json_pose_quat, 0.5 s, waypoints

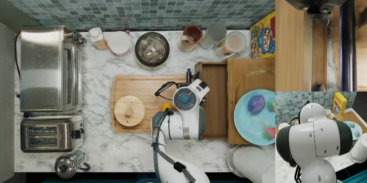R 498 -194 81, -1 -26 -96, 1 96 -26, 43. Camera 507 22 1051, 4 4 -100, -1 -100 -4
{"arm": {"position": [0.498, -0.194, 0.081], "rotation": [0.006, -0.006, -0.991, 0.133], "gripper": 0.043}}

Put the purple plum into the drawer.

{"arm": {"position": [0.503, -0.189, 0.140], "rotation": [-0.001, -0.007, -0.992, 0.125], "gripper": 0.048}}
